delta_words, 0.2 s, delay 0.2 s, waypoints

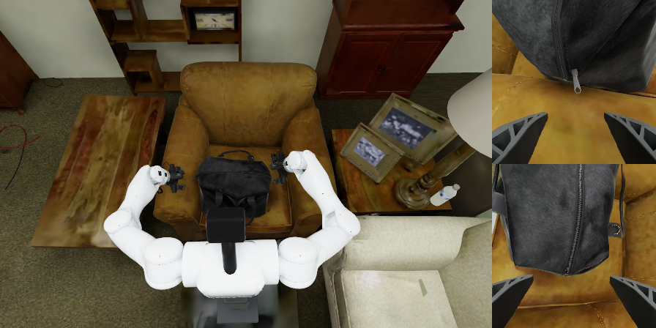R 149 1264 691, -39 88 27, -6 -32 95, 87. L -322 1379 698, 41 84 35, 14 32 -94, 68. Camera 1755, 1 87 50, 100 -1 0

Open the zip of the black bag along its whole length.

R right 0 tipaway 0 open 1 L left 14 up 40 near 18 tipaway 3 open 19
